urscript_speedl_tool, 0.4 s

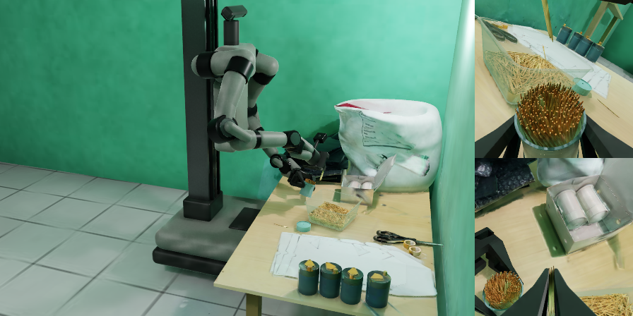R 340 684 1761, 54 64 54, 77 -12 -63, 5. L 289 780 1789, 25 5 -97, -88 -40 -24, 48. Base. Camera 848, 0 34 94, 100 0 0

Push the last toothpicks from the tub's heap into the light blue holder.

speedl(in_tool([0.012, -0.066, 0.016, -0.18, 0.31, 0.29]), a=5) # right
rq_move(255) # right
speedl(in_tool([0.000, 0.000, 0.000, 0.00, 0.00, 0.00]), a=5) # left
rq_move(138) # left
set_base([0.000, 0.000, 0.000])
